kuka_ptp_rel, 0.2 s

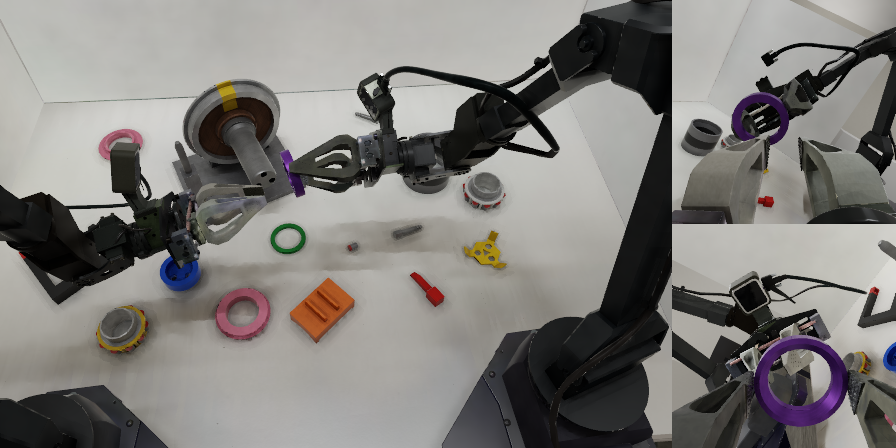R joints 13 19 43 101 83 -93, 285 -13 244, 0 100 0, 49 0 -87, 61. L joints -9 16 61 69 -92 -44, 250 46 247, 20 -97 11, -86 -12 50, 24. Camera -119 -3 715, 56 -8 -83, -15 -99 -1

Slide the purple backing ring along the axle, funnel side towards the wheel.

R: GRIP(20.4)
L: PTP_REL {A1 -0.69, A2 -0.18, A3 -0.37, A4 -0.65, A5 0.34, A6 -0.44}
L: GRIP(23.1)
